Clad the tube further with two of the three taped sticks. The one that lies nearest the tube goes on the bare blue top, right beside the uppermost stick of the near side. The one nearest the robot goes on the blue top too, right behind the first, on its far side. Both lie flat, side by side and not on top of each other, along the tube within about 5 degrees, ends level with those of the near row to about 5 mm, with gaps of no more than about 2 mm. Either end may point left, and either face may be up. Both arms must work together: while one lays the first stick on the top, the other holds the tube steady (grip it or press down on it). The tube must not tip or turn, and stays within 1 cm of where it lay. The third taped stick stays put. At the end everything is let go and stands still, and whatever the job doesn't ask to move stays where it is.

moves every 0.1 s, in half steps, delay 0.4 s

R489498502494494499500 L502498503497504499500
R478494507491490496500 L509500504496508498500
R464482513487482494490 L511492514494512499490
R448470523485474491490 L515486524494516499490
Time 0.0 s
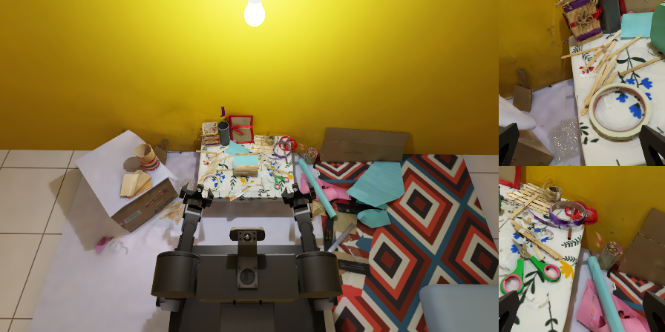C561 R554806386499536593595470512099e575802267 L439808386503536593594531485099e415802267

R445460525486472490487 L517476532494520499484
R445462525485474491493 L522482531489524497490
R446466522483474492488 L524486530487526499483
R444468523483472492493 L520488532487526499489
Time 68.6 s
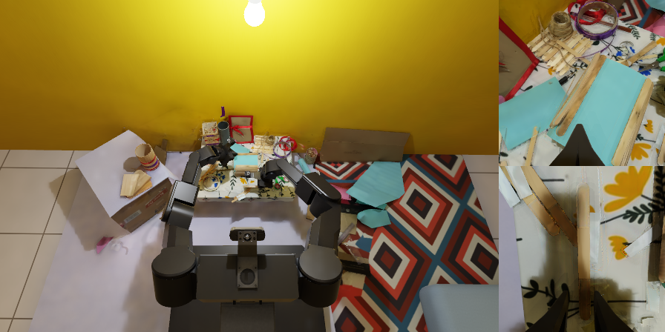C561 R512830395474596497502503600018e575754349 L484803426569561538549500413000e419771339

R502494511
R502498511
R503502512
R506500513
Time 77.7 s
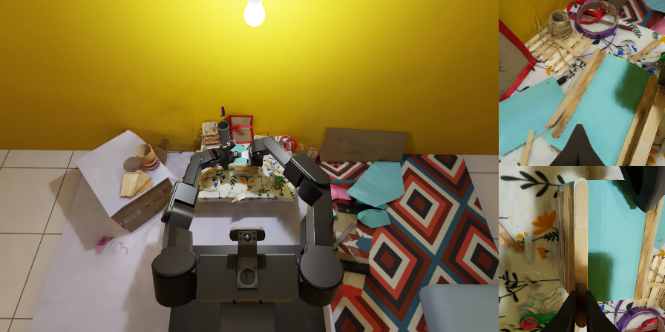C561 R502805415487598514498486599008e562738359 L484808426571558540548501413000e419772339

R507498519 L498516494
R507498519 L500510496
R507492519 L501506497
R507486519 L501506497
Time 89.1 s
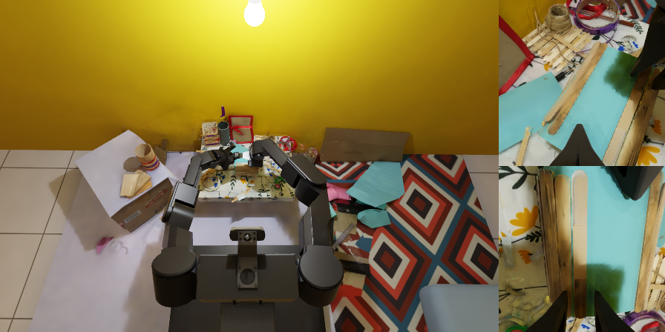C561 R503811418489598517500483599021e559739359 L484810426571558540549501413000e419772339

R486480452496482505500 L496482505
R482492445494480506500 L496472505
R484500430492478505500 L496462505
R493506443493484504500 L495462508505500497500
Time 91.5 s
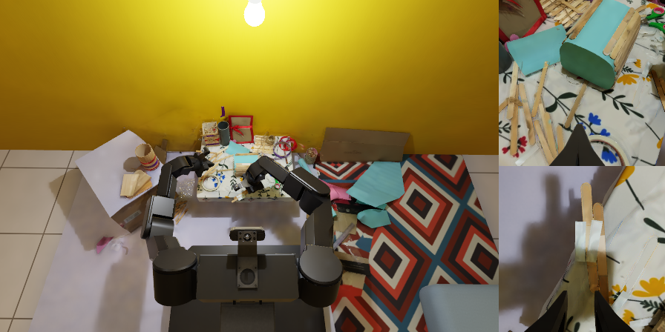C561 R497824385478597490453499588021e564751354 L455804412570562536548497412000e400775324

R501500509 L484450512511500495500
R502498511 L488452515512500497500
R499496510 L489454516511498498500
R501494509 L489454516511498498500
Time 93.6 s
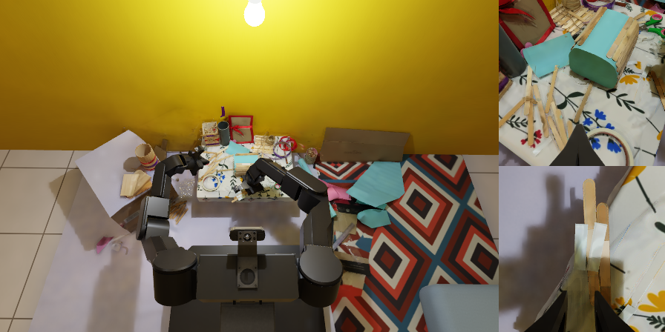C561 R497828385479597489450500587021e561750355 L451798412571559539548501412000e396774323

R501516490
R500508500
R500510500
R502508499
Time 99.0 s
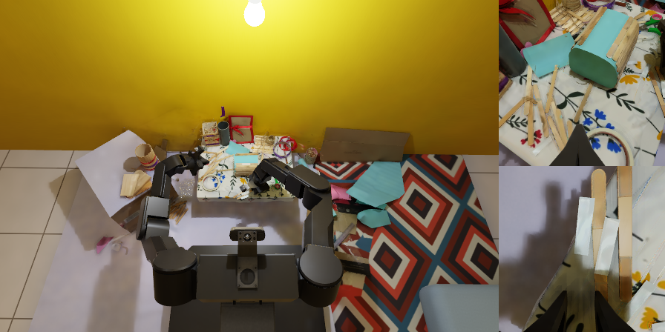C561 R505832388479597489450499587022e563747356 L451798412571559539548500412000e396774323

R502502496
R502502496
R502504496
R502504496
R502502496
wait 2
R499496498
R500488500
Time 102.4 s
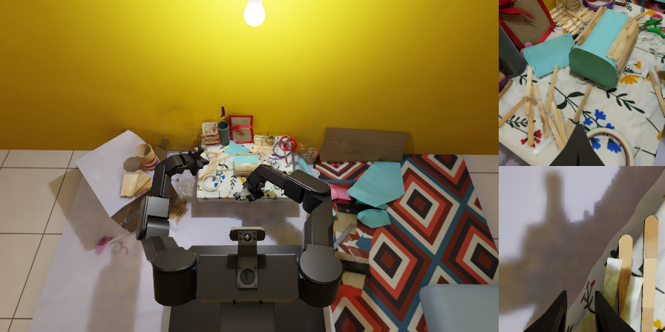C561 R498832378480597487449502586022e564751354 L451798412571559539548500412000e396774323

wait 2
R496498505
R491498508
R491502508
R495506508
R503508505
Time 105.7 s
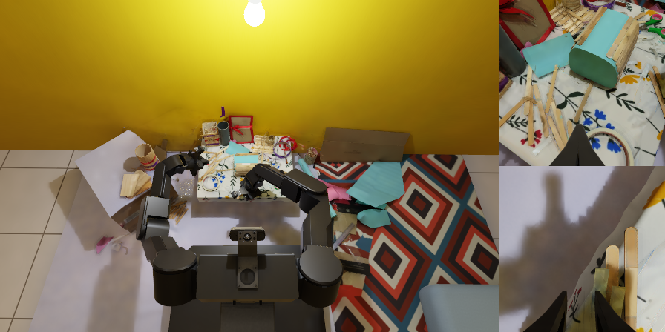C561 R495832380478597487449500586022e561751355 L451798412571559539548500412000e396774323

R536504513
R532498510
R525492506
R522474517499500498500
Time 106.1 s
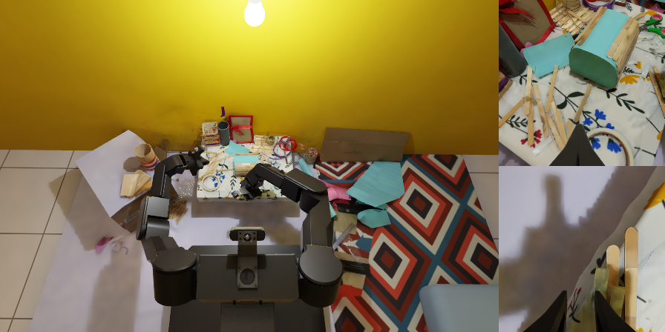C561 R495832380477597487448500586022e561750355 L451798412571559539548500412000e396774323

R519456530500496500500
R513456546502494503500
R509466549504494502500
R506482532
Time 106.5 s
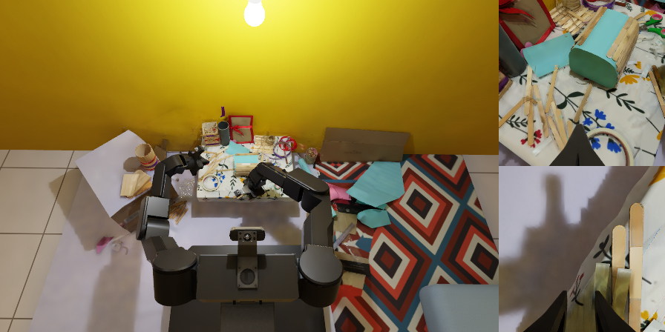C561 R499832382480597487449501586022e563749355 L451798412571559539548500412000e396774323

R494484520
R491484513
R494490513501496502500e483474511
R492496510499494503500e480476510
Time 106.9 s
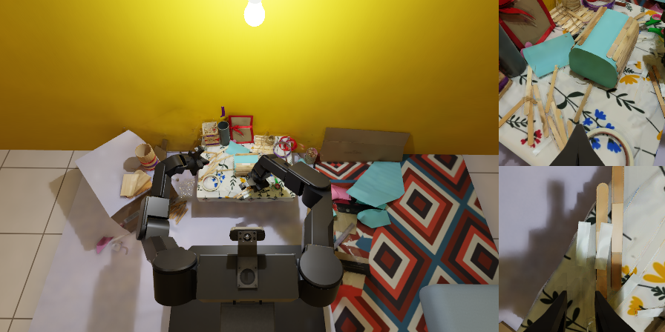C561 R504827389481597487447501585022e562743357 L451798412571559539548500412000e396774323

R496498512
R491494508
R490498504
R489500502
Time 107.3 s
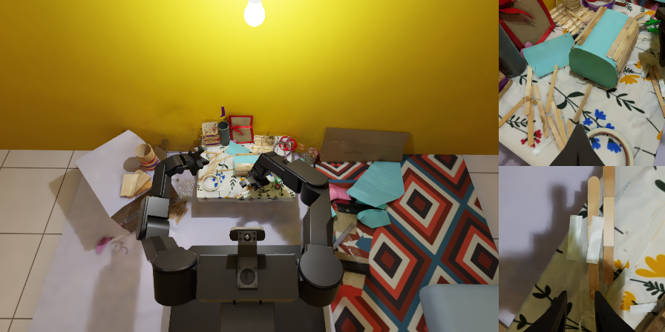C561 R505827391480597486446501584022e560741358 L451798412571559539548500412000e396774323

R487498499
R486494497
R488494496
R488494496
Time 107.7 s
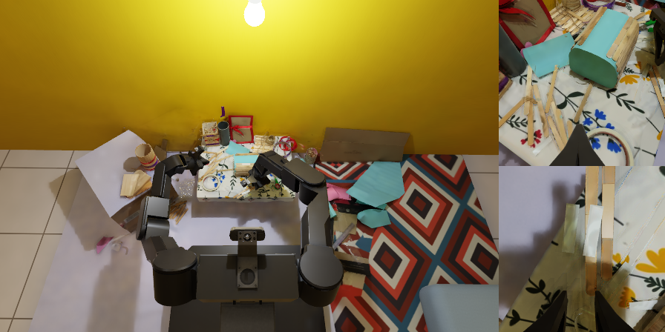C561 R506829393481597486446501584022e557740359 L451798412571559539548500412000e396774323

R488494496
R488494496
R488494496
R491494496
R492494498
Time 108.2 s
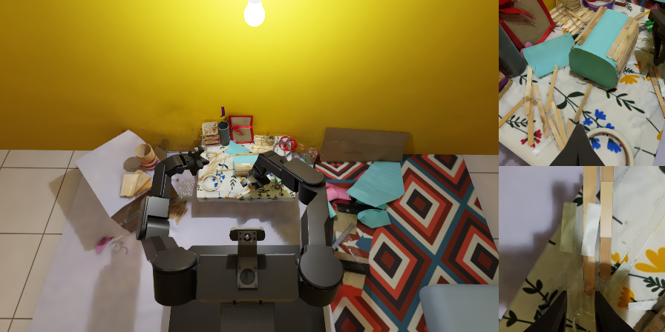C561 R506829393481597486446501584022e557740359 L451798412571559539548500412000e396774323

R494496499
R494496499
R494496499
R496496500
R496496500
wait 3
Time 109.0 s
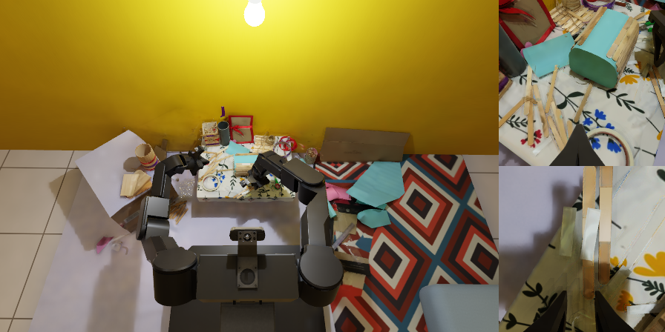C561 R505829393481597486445501584022e556740359 L451798412571559539548500412000e396774323

hold
R497504499
R493510500
R493510500
R500516500
R510522501
R517524501
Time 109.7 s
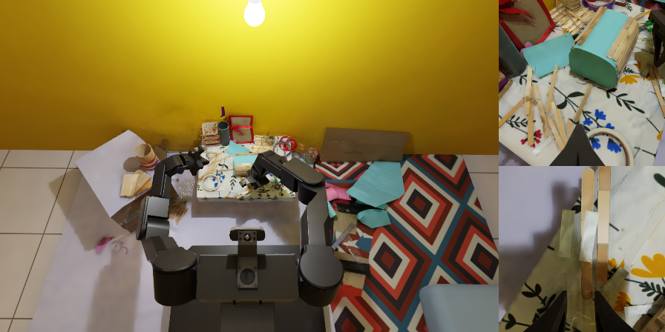C561 R504829393480597486445501583022e556740359 L451798412571559539548500412000e396774323

R517524501
R515522498
R514520496
R514520496
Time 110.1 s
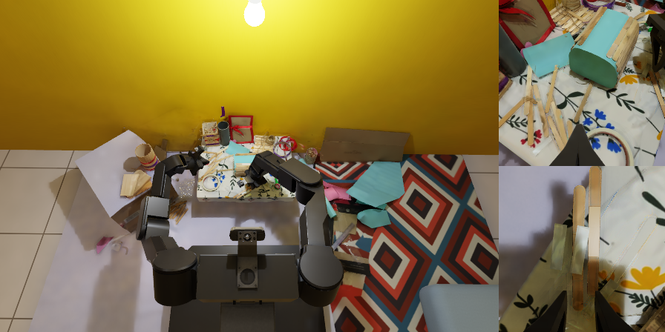C561 R501829393479597487444499583022e554740359 L451798412571559539548500412000e396774323

R514520496
R514520496
R510514494
R507510496
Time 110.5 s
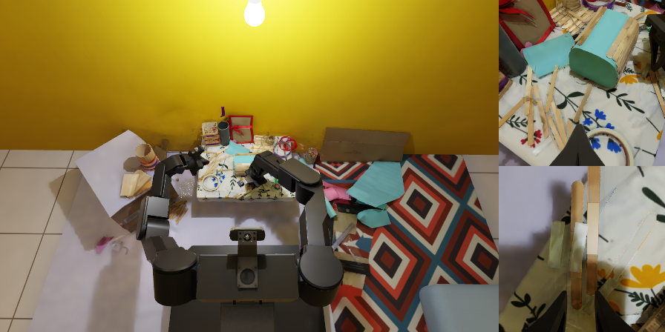C561 R501829394479597487444499583022e554740359 L451798412571559539548500412000e396774323

R504504500
R504502502
hold
hold
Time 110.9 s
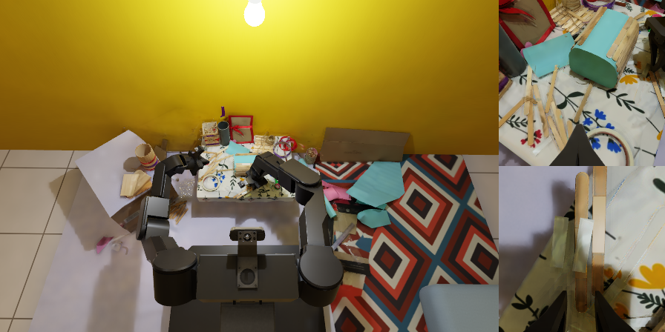C561 R502831393480597486445500583022e554741359 L451798412571559539548500412000e396774323

hold
hold
R499500498501500502494
R499502498501500502494
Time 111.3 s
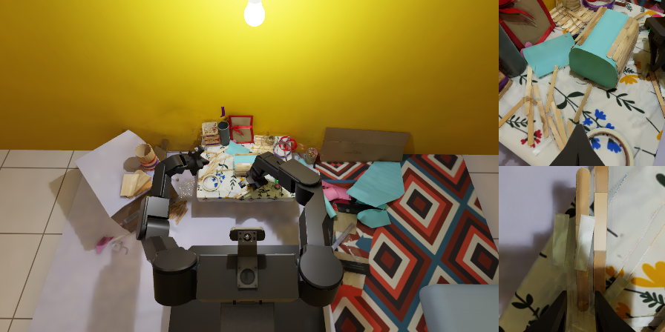C561 R503831393480597486445501583022e554741359 L451798412571559539548500412000e396774323

R500506496
R498512497
R502510499
R503506501
R503504501
R503504501
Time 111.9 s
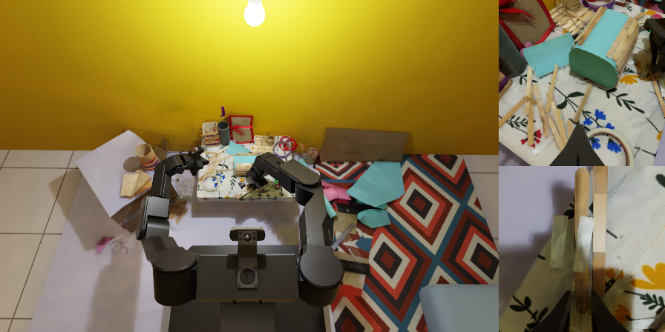C561 R503832393479597487445500583016e554741359 L451798412571559539548500412000e396774323

R503504501
R503504501
R502504499
R503504501
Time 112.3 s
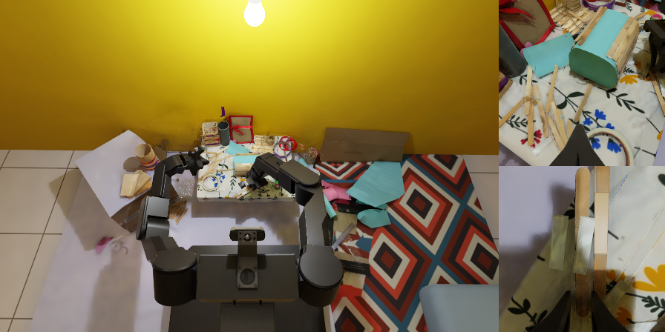C561 R503833393479597486445500583016e553742359 L451798412571559539548500412000e396774323

R502504499
R502504499
R503504501
R503504501
R502504499
R502504499
R502504499500500500491
R502504499500500500491
R502504499
R502504499
R502504499
R503504498
R502504499
R502504499
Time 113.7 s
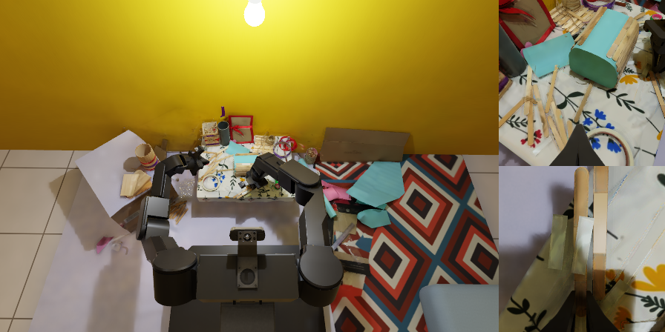C561 R503833393479597487445499583008e553742359 L451798412571559539548500412000e396774323

R503504498
R503504498
R503504498
R502504499
R502504499
R503504498
R503504498
R502496499
R501486502
R499482503506500501500
R496476505509502504500
R486470504516504514500
R481470500522506519500
R478476491523504521500
R472482489524502523500
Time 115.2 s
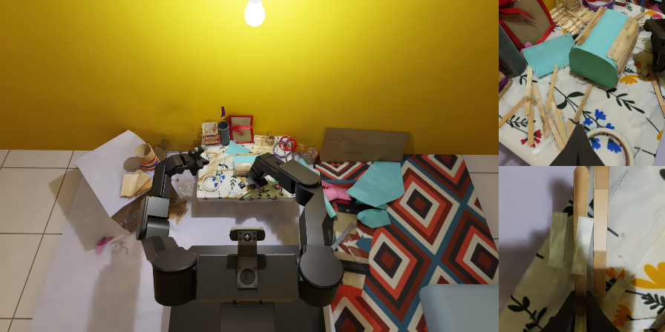C561 R503832394481598489445499584008e555742359 L451798412571559539548500412000e396774323

R470486490526502522500
R474486493526502519500
R480486491520500516500
R484486493513500513500
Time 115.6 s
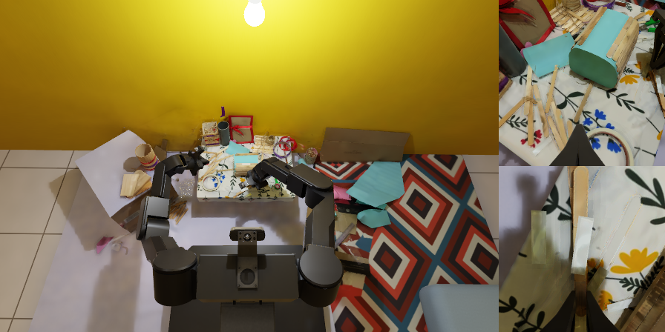C561 R501830396472596507451480585008e566745356 L451798412571559539548500412000e396774323

R489482497508500509500
R494482499503500505500
R497482502
R498484504
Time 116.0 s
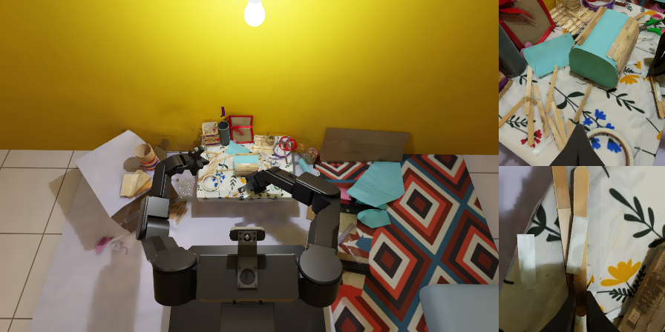C561 R498831395464591522456463582008e573751352 L451798412571559539548500412000e396774323

R497484502
R497484502
R497486502
R499492503
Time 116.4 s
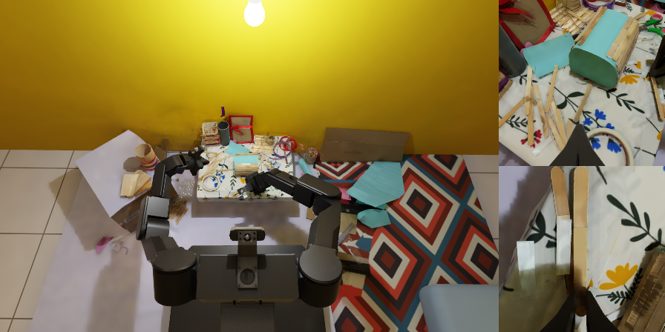C561 R497831395463590524457460581008e574752351 L451798412571559539548500412000e396774323

R499494503
R500494504
R499496503
hold
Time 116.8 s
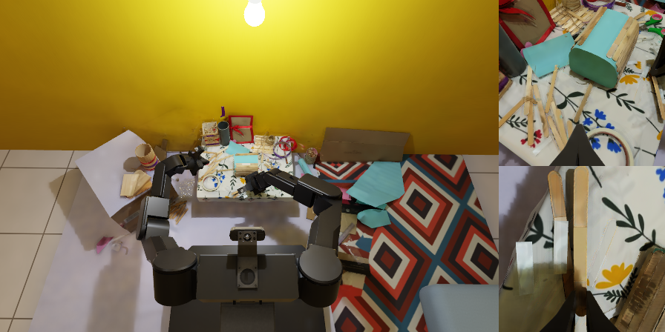C561 R497829395461589524458460581008e575752351 L451798412571559539548500412000e396774323

hold
R501490502
R500482500
R499456503500504500500
R499434506
R497400514501506502500
R498384515498508501500
R501386532497516499500
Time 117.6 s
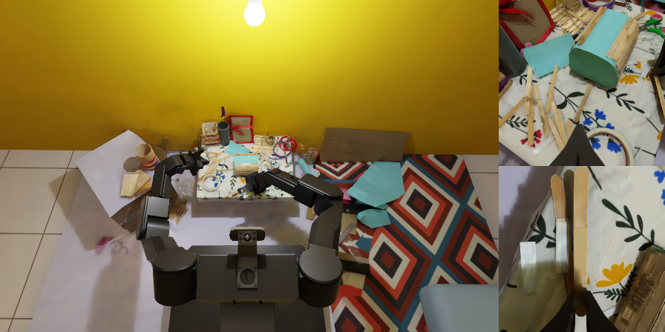C561 R497828394462589523458461582008e576751350 L451798412571559539548500412000e396774323

R506396548493524497500
R516430563491528496500
R523458578490532495500e473476517
R524482579486536492500e460484518
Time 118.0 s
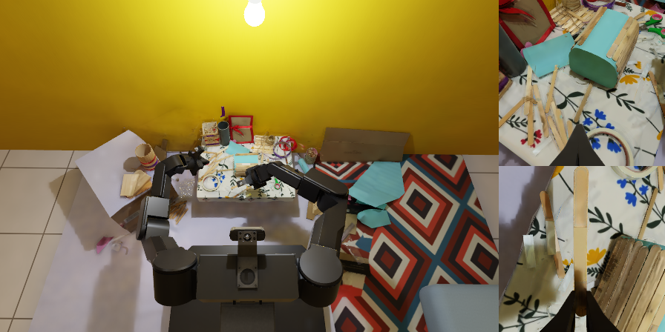C561 R498811395464591523464464586008e579745352 L451798412571559539548500412000e396774323

R518490578483538496500
R521500579487536494500
R524508572490532495500
R518512550491522496500
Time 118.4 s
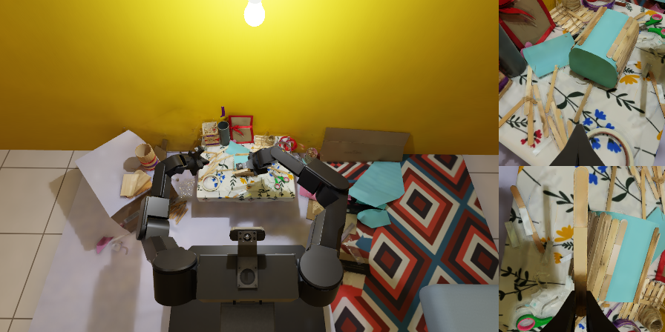C561 R501798405471593521479472594008e577738354 L451798412571559539548500412000e396774323

R509522530494512499500
R503524517499506498500
R504528510
R501530502
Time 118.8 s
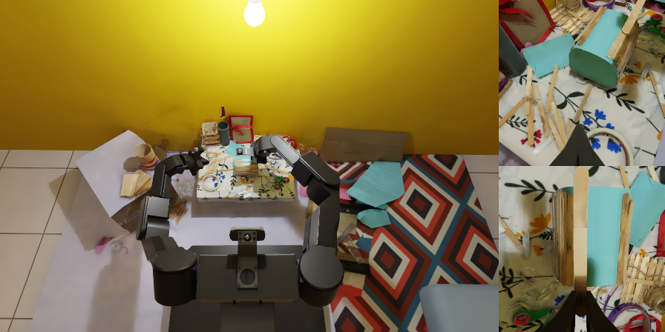C561 R504798416477596518498481598008e569736358 L451798412571559539548500412000e396774323

R501526502
R502528499
R502532499
R500534496
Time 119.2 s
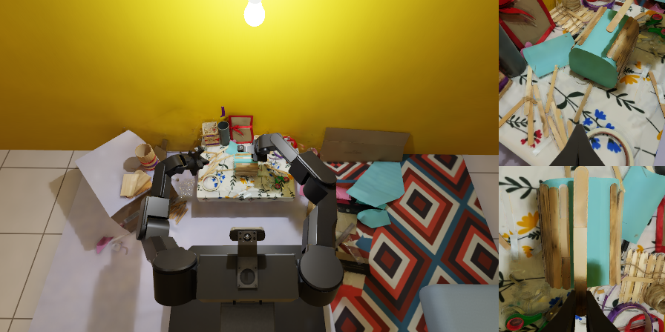C561 R505800420477596519501481598008e566736358 L451798412571559539548500412000e396774323

R501536494
R502532496
R502526496
R501520497
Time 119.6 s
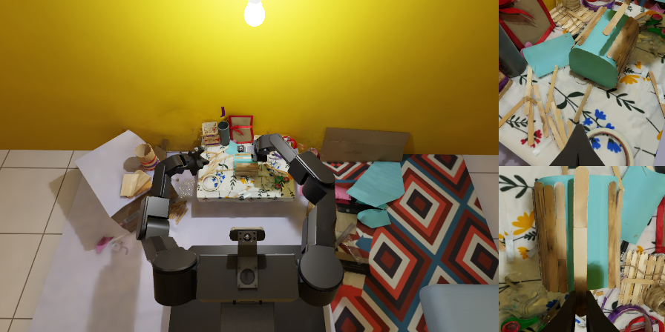C561 R505802420477595519501481598008e565736359 L451798412571559539548500412000e396774323

R500518496
R501518497
R502518496
R502516496
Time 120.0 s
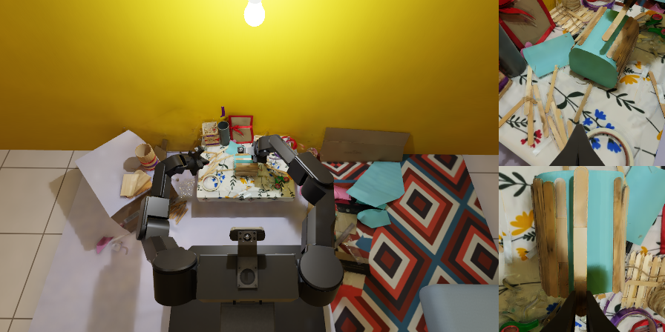C561 R505804420477596519501481598008e564737359 L451798412571559539548500412000e396774323

R500512496
R499508498
hold
hold
hold
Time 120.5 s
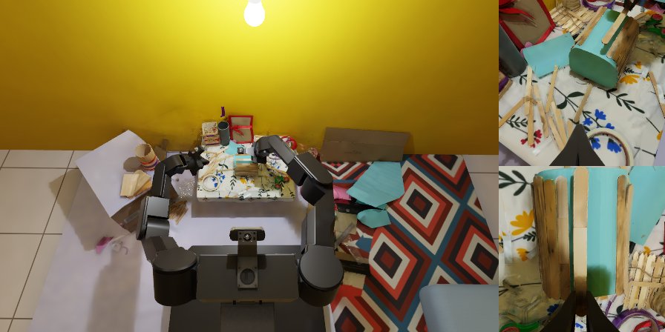C561 R505806420478596518501482598008e564737359 L451798412571559539548500412000e396774323

hold
R502504499
R503506498500496500500
R503512498
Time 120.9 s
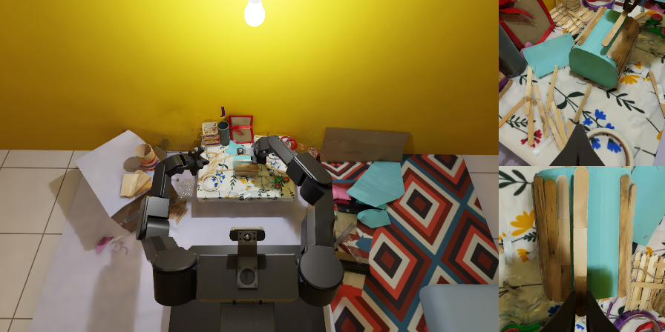C561 R505807420478596518501482598008e563737359 L451798412571559539548500412000e396774323

R504514502
R501512502
R497510499
R498510501
R498506501
hold
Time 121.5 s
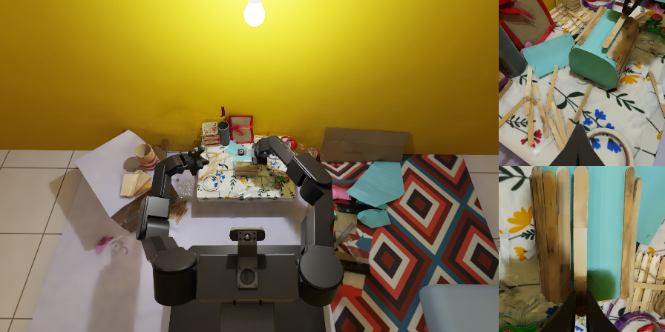C561 R506809420478596518500482598008e563738359 L451798412571559539548500412000e396774323

hold
hold
R498500497
R498500497
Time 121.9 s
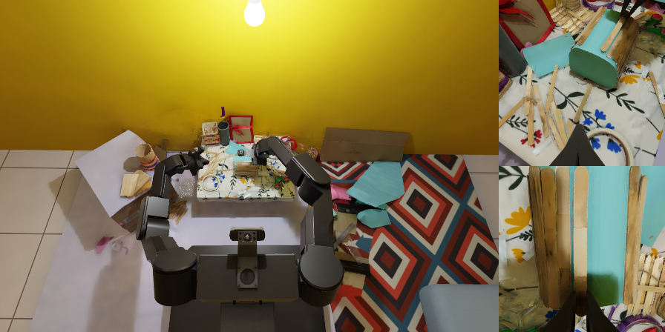C561 R505810420478596518500482598008e562738359 L451798412571559539548500412000e396774323

R498500497
hold
hold
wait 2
R496498498
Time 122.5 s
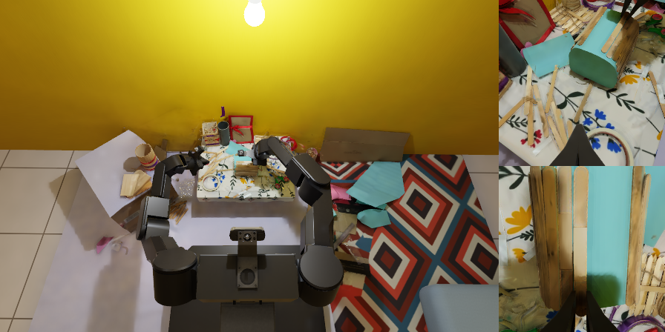C561 R506811420479596517500482598008e562738359 L451798412571559539548500412000e396774323

R496498498
R496498498
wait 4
R499500503
R500498504
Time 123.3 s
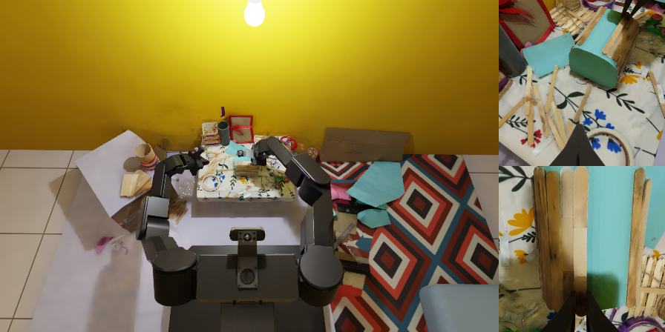C561 R505810420478596517499482598008e562738359 L451798412571559539548500412000e396774323

R503498505
R504498507
R504498507
R504498507
R504498507
R504498507
R503496505
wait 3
R499498503
R499496503
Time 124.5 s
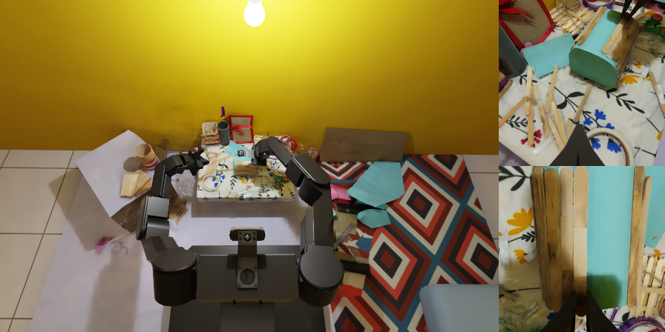C561 R505811420478596517500482598008e562738359 L451798412571559539548500412000e396774323

R500496504
R500496504
R500494504
R499494503
R499494503
R499494503
R498496501
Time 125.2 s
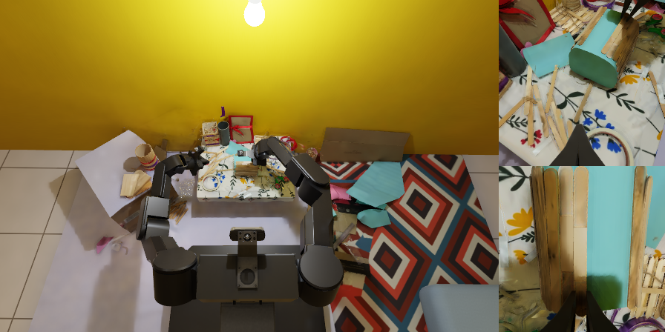C561 R505811420478596517500483598008e561738359 L451798412571559539548500412000e396774323

hold
hold
hold
R500500500500500500509
R500500500500500500509
